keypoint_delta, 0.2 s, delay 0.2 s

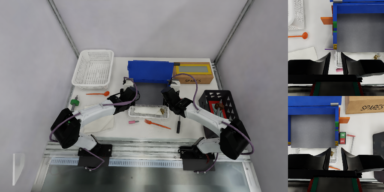R 156 829 465, 3 63 77, 100 1 -5, 36. L -100 844 475, 3 66 75, 100 1 -5, 36. Camera 960, 0 86 51, 100 0 0

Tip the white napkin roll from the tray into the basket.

R501528515498508496507505495 L501519522505499501496499501
